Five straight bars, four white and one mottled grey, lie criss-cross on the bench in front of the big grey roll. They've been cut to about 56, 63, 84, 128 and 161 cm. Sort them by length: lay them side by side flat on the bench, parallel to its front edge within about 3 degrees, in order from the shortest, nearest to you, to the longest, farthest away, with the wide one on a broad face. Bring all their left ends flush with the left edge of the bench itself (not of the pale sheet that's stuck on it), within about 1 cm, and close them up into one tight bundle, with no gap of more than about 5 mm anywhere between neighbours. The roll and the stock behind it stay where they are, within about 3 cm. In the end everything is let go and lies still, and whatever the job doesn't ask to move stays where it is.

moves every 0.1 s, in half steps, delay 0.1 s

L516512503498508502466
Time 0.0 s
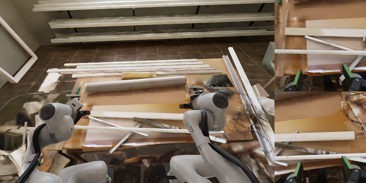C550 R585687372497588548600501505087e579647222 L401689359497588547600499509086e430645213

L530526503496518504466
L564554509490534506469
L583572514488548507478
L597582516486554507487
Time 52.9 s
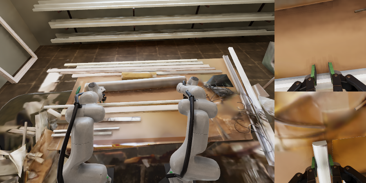C550 R627787456499600499504499400030e590667356 L394786455499599516600500504031e420663345

R500478498 L502500494
R500466492 L503498488
R501462484 L503498482498502500500
R502478464 L504498464494502500500
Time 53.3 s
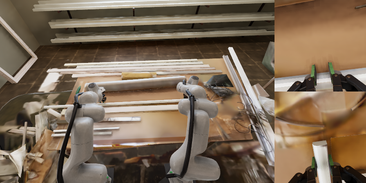C550 R627782455500600500504500400030e589663355 L394786453499599516600500504031e420661344

R502492450 L504500450492500500500
R503500438 L503500432490500500500
R503496434 L501498426490500500500
R503494430 L501498424490500500500
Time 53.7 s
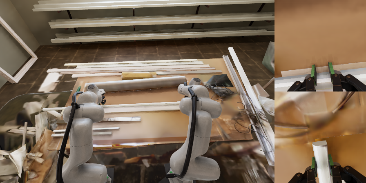C550 R627781443500600499504499400030e589655350 L395786441500599510600500504031e420655341

R503496430 L501500424488500499500
R501496432 L503502424488500499500
R501496432 L503500426488500499500
R501496432 L503500424492500500500
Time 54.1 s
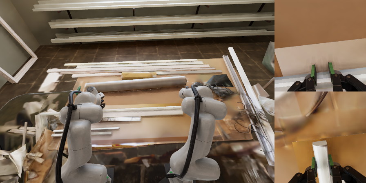C550 R628781429500600499504499400030e588646343 L395786427500600502600500504031e421649336

R501496432 L503498424494502500500
R503496432 L503500422
R503496432 L503500422
R503496434 L503500426
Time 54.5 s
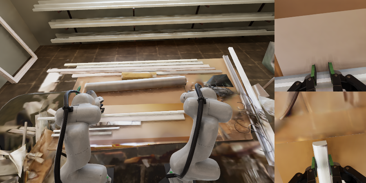C550 R629781413500600499504499400030e588639336 L396786411500600500600500504031e421641329

R503496438 L503500428
R500496454 L502500446
R501496470 L502500460
R500496492 L501500486
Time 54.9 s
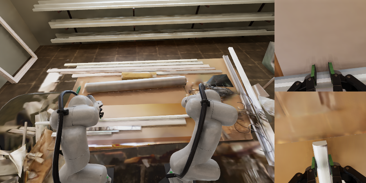C550 R629781405500600499504499400029e588636332 L396786402500600500600500504031e421638325

R500498502 L502502496
R514498505 L500502498
R528500505
R566502505
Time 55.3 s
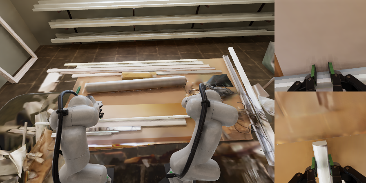C550 R631781405500600499504499400029e589636332 L396786402500600500600500504031e421638325

R590504506
R606504507
R602506509
R602506509
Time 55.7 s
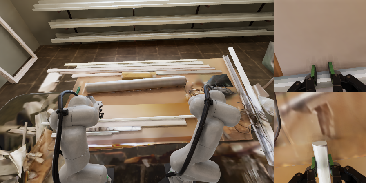C550 R651782405500600499504499400029e596641335 L396786402500600500600500503031e421638325

R604506509
R604504509
R602504509
R592504510
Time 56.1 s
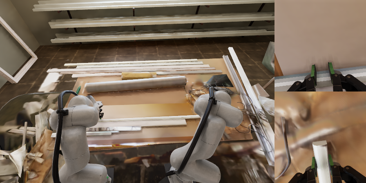C550 R674784406500600499504499400029e606649339 L396786402500600500600500503031e421638325

R582504508
R554500506
R532498505
R510500502 L502498498
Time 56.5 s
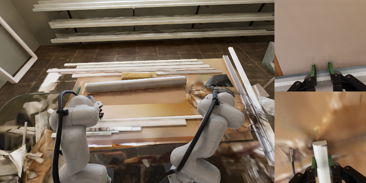C550 R684785407500600499504499400029e611654340 L396786402500600500600500503031e421637325

R504504498 L502498494
R502506492 L502500490
R502506494 L501500488
R502502496 L500502490
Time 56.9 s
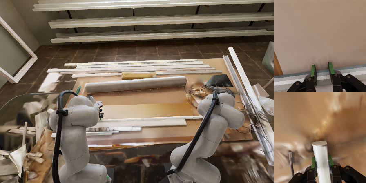C550 R685786406500600499504499400029e612655340 L396786401500600500600500503031e421637324

L500502492
L500502494
L500504494
L500504494
L500502494
L500502494
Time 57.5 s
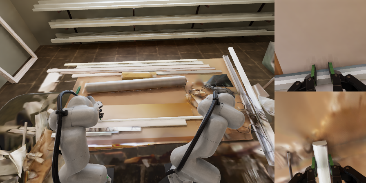C550 R685787406500600499504499400029e612655340 L396786401500600500600500503031e421637324

L500504494
L500504496
L500504496
L500504496
R500500500500500500514 L500504500
R500502500500500500514 L500504506
R500502500500500500514 L499492514498500500538
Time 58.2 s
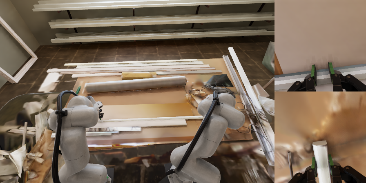C550 R685786406500600500504500400039e612654340 L396786401500600499600500503032e421636323

R496502498500500502508 L499478522500498502538
R496488498 L497434520500498502536
R498472500 L500404508500500500528
R498434498498500500526 L500384502500500500519
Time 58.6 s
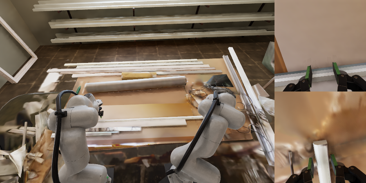C550 R685782406500600500504500400045e611651338 L396771404500600499600500503063e421632317

R498412496498500500526 L500392502500500500511
R496396496498500500524 L502406504
R496398496498500500514 L502410506
R498410494498500500505 L498434504
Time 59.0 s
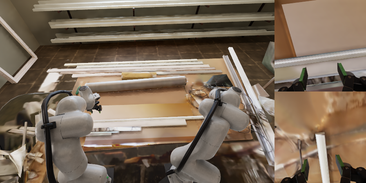C550 R685763406500600500505500400070e607644333 L396754404500600499600500503070e420626307

R498414496 L502458504
R500440496 L502488506
R500462498 L502496506
R500492500 L500498504
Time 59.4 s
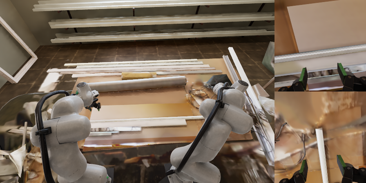C550 R685749406499600500505500400070e605639328 L396749404500600499600500503070e420624303

L500498506
L500496506
L500496506
L500498504
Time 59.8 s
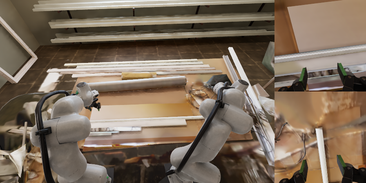C550 R685749406499600500505500400070e604639328 L396748404500600499600500503070e420625303

hold
hold
hold
hold
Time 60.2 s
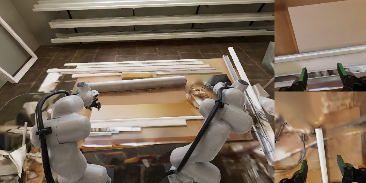C550 R685749406499600500505500400070e604639329 L396748404500600499600500503070e420625303

hold
hold
hold
hold
